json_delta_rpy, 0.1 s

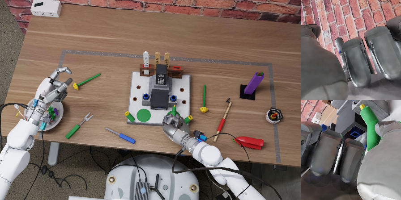R 462 -67 64, 94 0 -35, 1 -100 2, 15, tips -21 -151 236, -19 -173 237, -2 -142 143, 18 -144 136, 36 -150 126. L 482 333 321, 37 -91 18, 89 29 -34, 30, tips -47 144 231, -45 180 232, -14 143 136, 7 145 130, 26 151 122. Camera -9 -10 1352, 38 4 -92, 10 -100 0

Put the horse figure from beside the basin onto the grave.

{"right": {"position": {"x": -0.8, "y": 0.0, "z": -1.0}, "rotation": {"roll": 0.1, "pitch": 0.3, "yaw": 0.3}, "grip": 0.31, "thumb": {"thumb_x": -0.7, "thumb_y": 1.5, "thumb_z": 0.8}}, "left": {"grip": 0.34}}
